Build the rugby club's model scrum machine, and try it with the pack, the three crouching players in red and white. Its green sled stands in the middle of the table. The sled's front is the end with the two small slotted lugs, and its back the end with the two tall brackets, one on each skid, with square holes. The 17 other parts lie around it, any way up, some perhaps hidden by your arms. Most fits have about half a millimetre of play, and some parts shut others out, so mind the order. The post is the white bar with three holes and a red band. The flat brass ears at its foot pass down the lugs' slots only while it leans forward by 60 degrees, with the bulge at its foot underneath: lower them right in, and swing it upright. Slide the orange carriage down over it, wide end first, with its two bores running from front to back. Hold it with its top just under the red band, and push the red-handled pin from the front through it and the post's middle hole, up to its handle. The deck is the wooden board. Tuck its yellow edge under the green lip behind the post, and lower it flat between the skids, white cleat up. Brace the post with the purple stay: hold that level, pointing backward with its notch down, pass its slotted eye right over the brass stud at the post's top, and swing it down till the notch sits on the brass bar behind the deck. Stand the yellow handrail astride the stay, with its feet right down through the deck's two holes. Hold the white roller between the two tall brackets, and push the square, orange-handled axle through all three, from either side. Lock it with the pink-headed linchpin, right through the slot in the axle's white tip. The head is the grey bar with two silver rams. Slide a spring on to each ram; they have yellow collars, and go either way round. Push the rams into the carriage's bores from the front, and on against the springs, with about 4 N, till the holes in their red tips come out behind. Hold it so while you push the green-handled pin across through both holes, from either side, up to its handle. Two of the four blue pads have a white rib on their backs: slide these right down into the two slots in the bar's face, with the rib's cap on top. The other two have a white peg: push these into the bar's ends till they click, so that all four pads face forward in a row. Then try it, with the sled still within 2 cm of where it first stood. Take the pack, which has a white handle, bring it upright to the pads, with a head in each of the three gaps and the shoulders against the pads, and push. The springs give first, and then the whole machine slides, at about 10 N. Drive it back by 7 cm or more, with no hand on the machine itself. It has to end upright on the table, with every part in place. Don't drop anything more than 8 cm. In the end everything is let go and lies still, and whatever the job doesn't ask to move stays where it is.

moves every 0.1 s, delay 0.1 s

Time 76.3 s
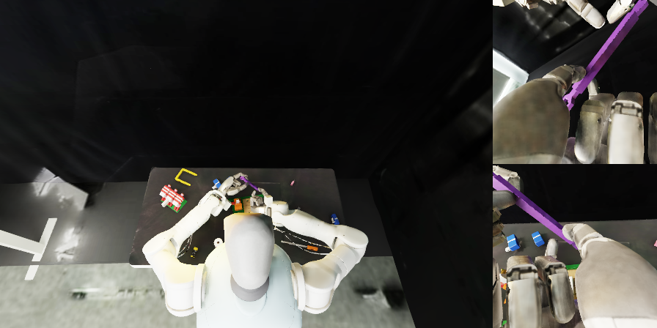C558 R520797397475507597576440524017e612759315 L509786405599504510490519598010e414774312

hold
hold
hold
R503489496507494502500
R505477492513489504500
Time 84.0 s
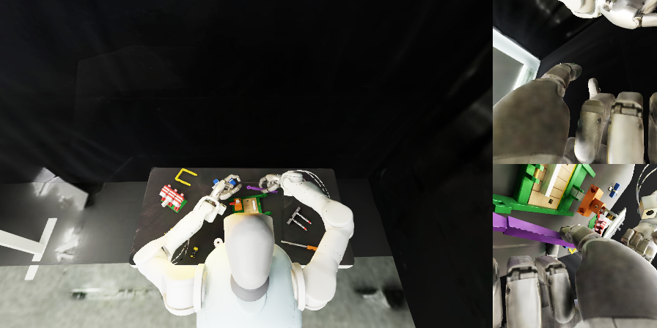C558 R525816404442576471510471405009e598742334 L498779398598492517484514598020e407773304

R469493485521494483494
R476485484521494490494
R487488487514497495494
R494492489508498499494
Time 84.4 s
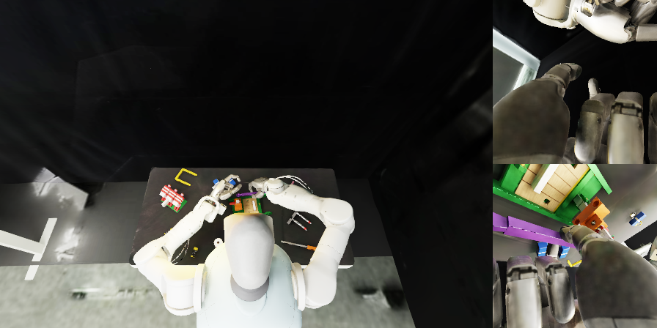C558 R513814398465593492515497401009e597735336 L498779398598492517484514598020e407773304

R499496495503499500494
hold
hold
hold
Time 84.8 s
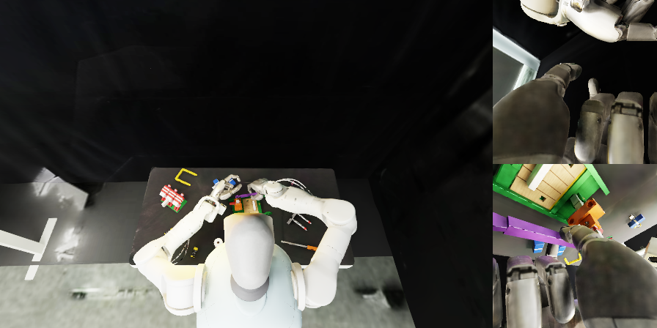C558 R512812396465594495516501401009e598734335 L498779398598492517484514598020e407773304

hold
R500500497501501500494
R500501494502501499494
R501501493
R502500492
R502500496
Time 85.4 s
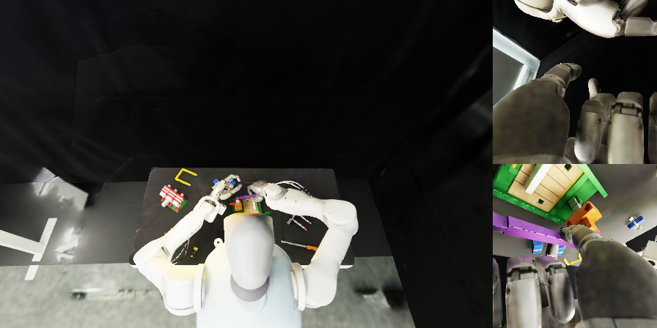C558 R512812393466594497515502401009e599734335 L498779398598492517484514598020e407773304

hold
hold
hold
R501500495
R501500490
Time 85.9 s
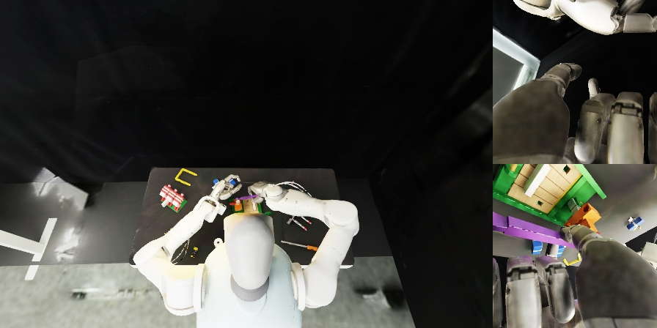C558 R513812392466594497515503401009e600734334 L498779398598492517484514598020e407773304

R501501493
R501501497
hold
hold
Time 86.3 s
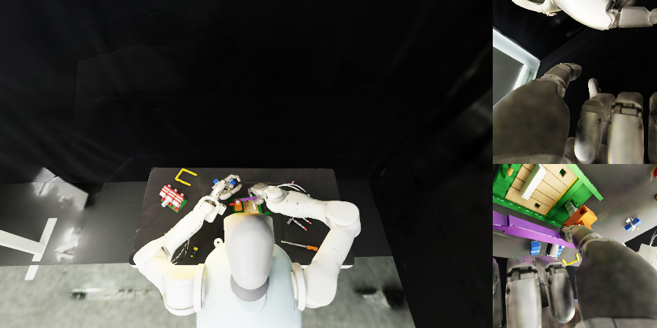C558 R513812390466594498515503401009e601735333 L498779398598492517484514598020e407773304

hold
R500506500499500508494
R499511500498500515494
R498512500497500517494
R498513500497500518494
R497512500497499517494
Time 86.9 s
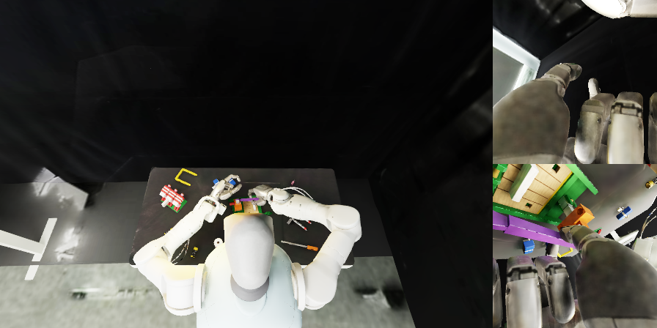C558 R512816390446584495515503401009e604741331 L498779398598492517484514598020e407773304

R496512499497499517494
R495512499497500516494
R495511499497500514494
R496508498498500510494
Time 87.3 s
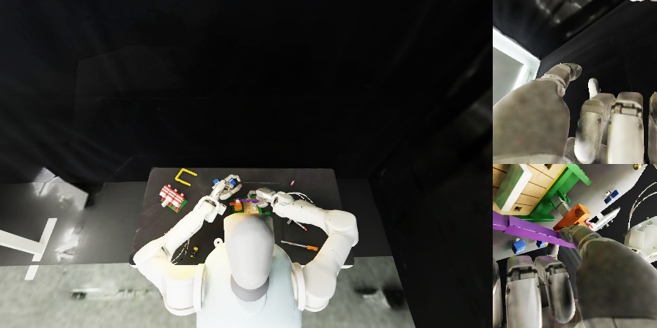C558 R510821390427568491515503401009e603749329 L498779398598492517484514598020e407773304

R497506498499500507494
R498504499499500506494
R498504499498500505494
R498504499499500505494
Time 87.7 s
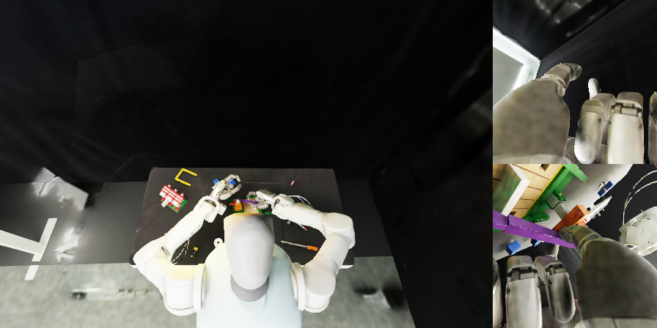C558 R509823390420559490514503401009e602754328 L498779398598492517484514598020e407773304

R498504499499500505494
R498504499499500505494
R498503499499500504494
R499502500
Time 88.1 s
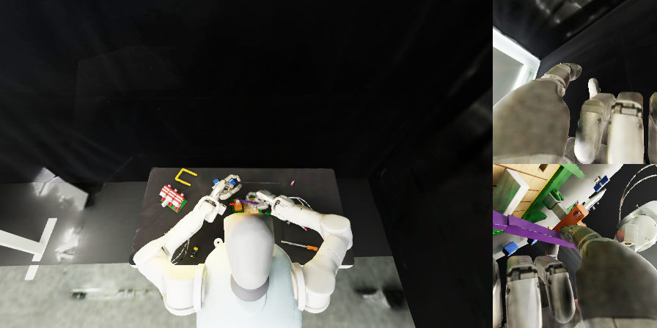C558 R508824390416553489514503401009e600757328 L498779398598492517484514598020e407773304

R499502499
R500502499
R500502499
R500502499
R500502499
R500502499
R500502499
R499502499499500500515
R500502498499500500515
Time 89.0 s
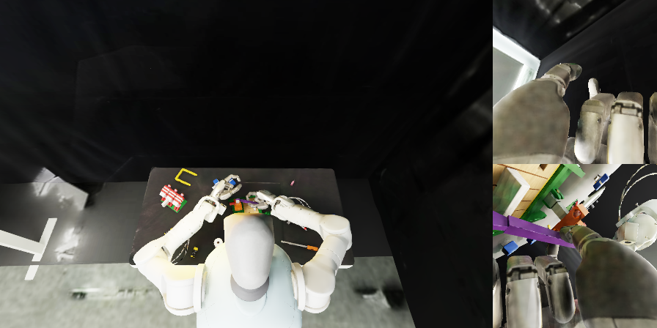C558 R508824390415552490514503401009e600758328 L498779398598492517484514598020e407773304

R500502498500500500508
hold
hold
hold
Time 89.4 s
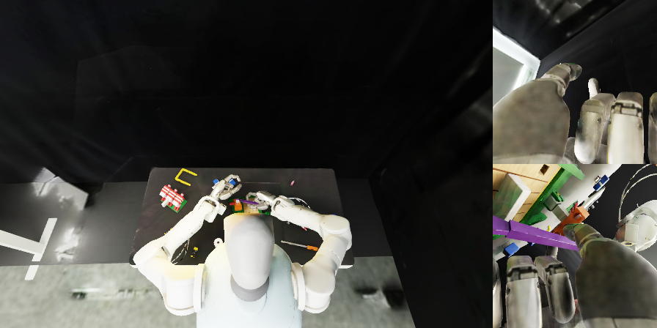C558 R508825389415552489514503401018e600758327 L498779398598492517484514598020e407773304

hold
R505493501
R510486503
R512485504
R511486503
R507492502
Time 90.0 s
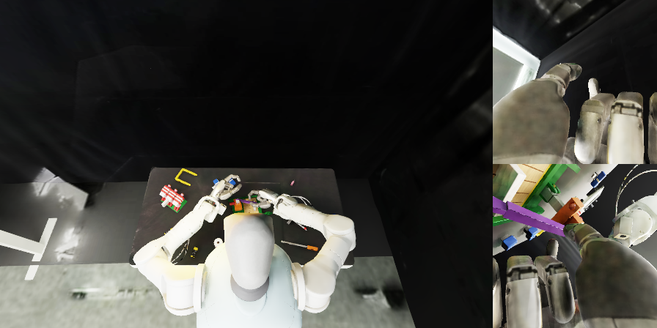C558 R512820390415552489514503401018e603756326 L498779398598492517484514598020e407773304

R502498501
hold
hold
R516492509501501496500 L494487485502501500535
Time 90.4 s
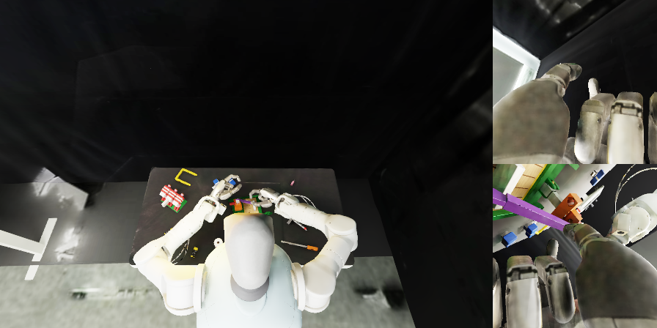C558 R513819391415552489514503401018e605753326 L498779398598492517484514598020e405773303

R532485518502502491500 L489474471503501500535
R548476528503504487500 L480480454504500503518
R556472532504505485500 L474489441505500505500
R560470534505505484500 L476502448504500508500
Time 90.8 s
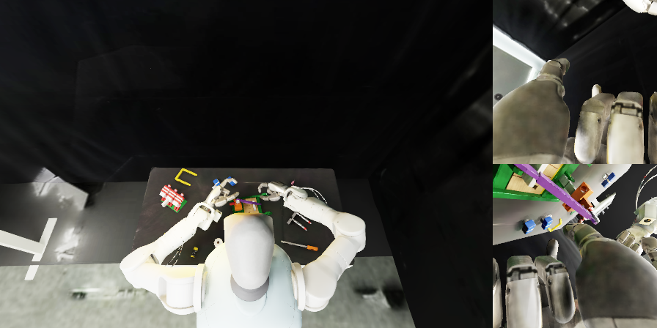C558 R528811399424564494511504401018e610746324 L493771383599493515485508599054e396766294

R560471533504505484500 L481512458503499509500
R552474529504505486500 L484518464502499509500
R545477525504504488500 L485521468501500509500
R532484518502503491500 L486525469501501510500
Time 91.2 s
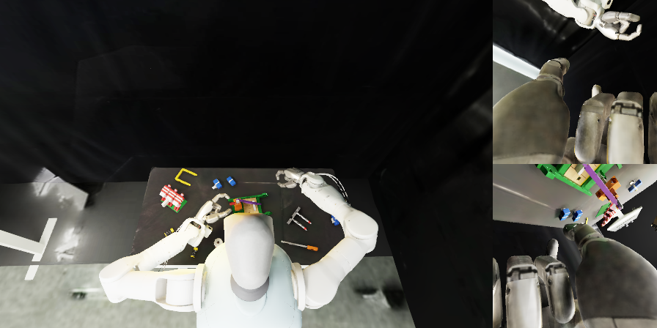C558 R552800412440580504505508400018e615736321 L485776365599505516484502599054e386753282

R522489512501502494500 L485529468501501511500
R510496505 L483538465500502514500
R502499501 L481546461499503516500
L480551461498503517500
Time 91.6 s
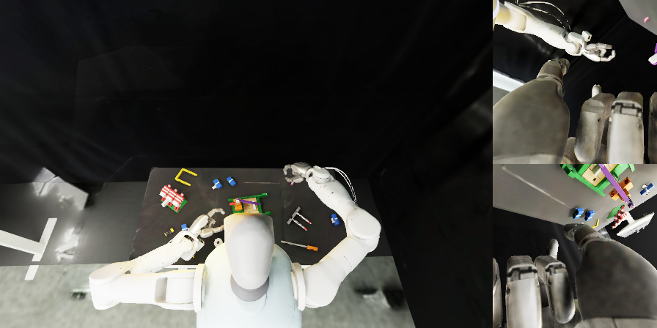C558 R560796416446584506503510401018e616733321 L478791350596523514487498599054e383743277

L480552464498504516500
L482543472498504513500
L485533478498504511500
L487518486498502508500
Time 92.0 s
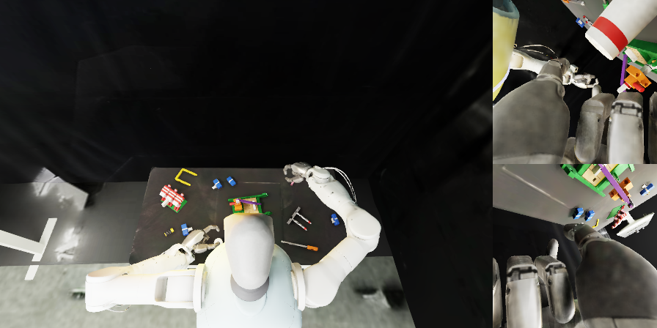C558 R560796416446584506503510401018e616733321 L470809337590542508492498600054e382739275

L488506490499501505500
L493501495
L498500499
hold
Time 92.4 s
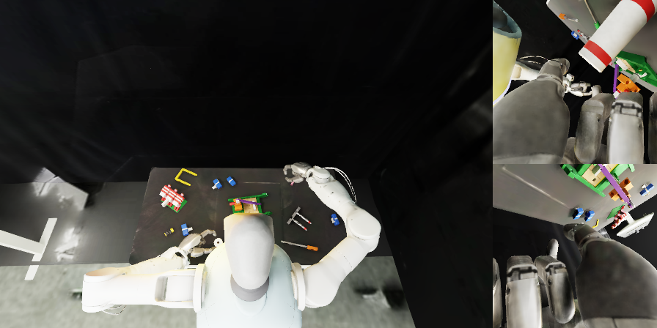C558 R560796416446584506503510401018e616733321 L466814333587549506494499600054e382736274

hold
L504509500
L508519500
L508517500
L506513500
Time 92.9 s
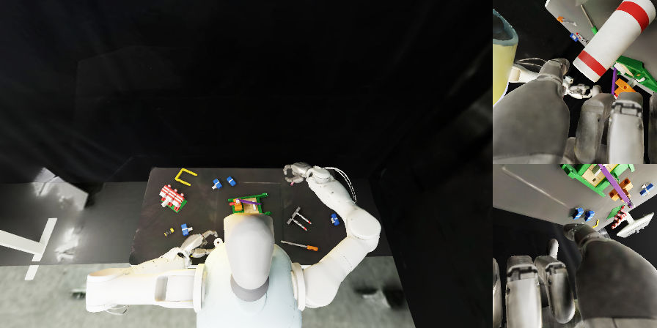C558 R560796416446584506503510401018e616733321 L468818333587549505495498600054e383741275

L505510500
L504508500
L502505500
hold
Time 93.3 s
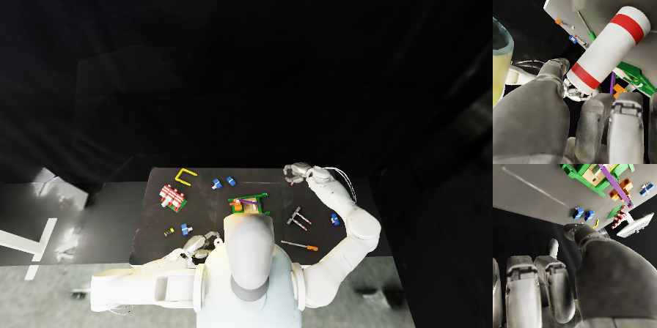C558 R560796416446584506503510401018e616733321 L470822333587549505495498600054e383745275

hold
hold
L499500500500500500460
L500500500500500500460
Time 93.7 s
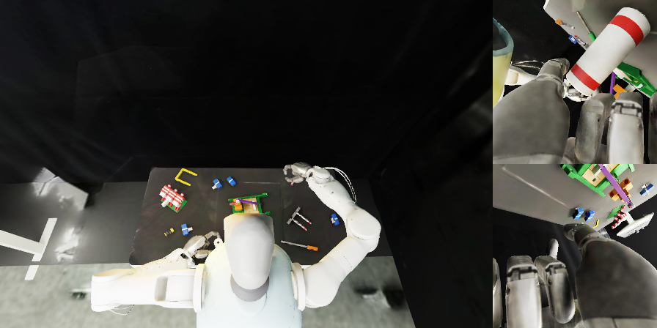C558 R560796416446584506503510401018e616733321 L470822333587549505495498600048e384746275

L500500500500500500462
L500500500500500500462
L500500500500500500462
hold
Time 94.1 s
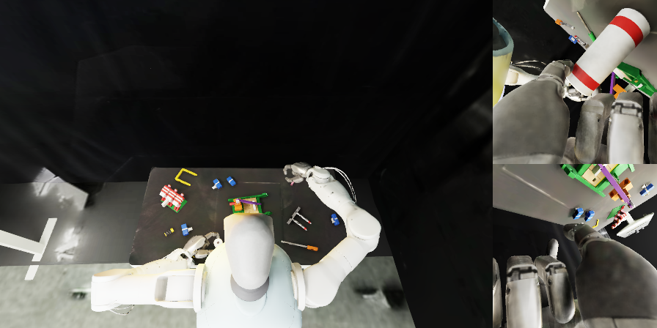C558 R560796416446584506503510401018e616733321 L470822333587549505495498600042e383745275

hold
L501487501
L501473501500501501490
L510462510504507507490
L519456518508512513490
L525461522511514516490
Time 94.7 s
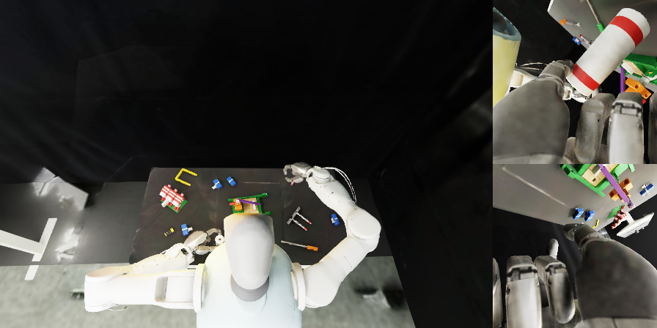C558 R560796416446584506503510401018e616733321 L473810335583555501502495600042e382738275

L527467523512516518490
L524476520510514515490
L519485516508510511490
L517489513506509509490
